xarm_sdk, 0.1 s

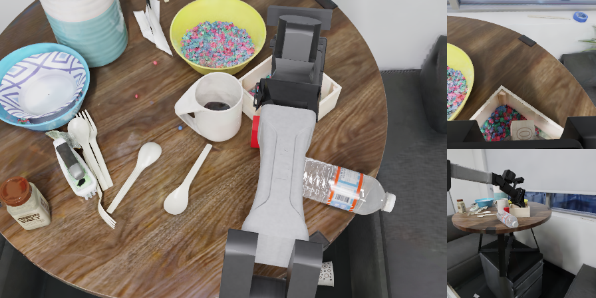R 658 -181 57, 76 -29 -59, -27 -95 11, 28. Camera 147 -11 761, 48 -4 -87, -7 -100 0
arm.set_servo_cartesian([657.6, -181.0, 56.6, 168.9, -53.3, -7.1])
arm.set_gripper_position(327)

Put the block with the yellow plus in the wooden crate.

arm.set_servo_cartesian([655.5, -176.9, 52.0, 167.5, -52.1, -6.0])
arm.set_gripper_position(0)
